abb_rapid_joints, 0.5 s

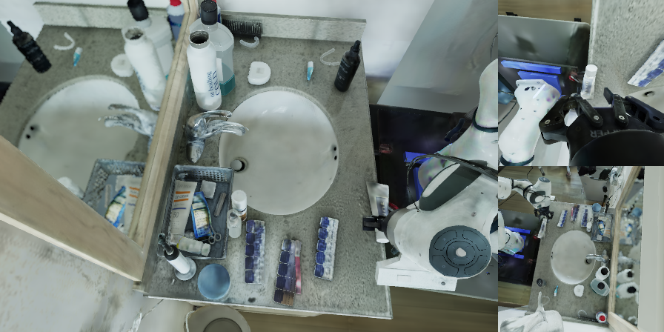R joints 21 -10 28 -155 -8 121 140, 226 191 66, -10 -42 -90, 99 2 -13, 58. Camera 518 457 788, 5 -46 -89, -99 -12 0
MoveAbsJ [21.1,-10.4,28.4,-154.5,-8.4,120.6,139.8], vmax, fine, tool0;
g_MoveTo 57.6;

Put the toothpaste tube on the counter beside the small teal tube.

MoveAbsJ [20.6,-3.3,28.2,-155.8,-12.7,127.3,144.5], vmax, fine, tool0;
g_MoveTo 57.3;
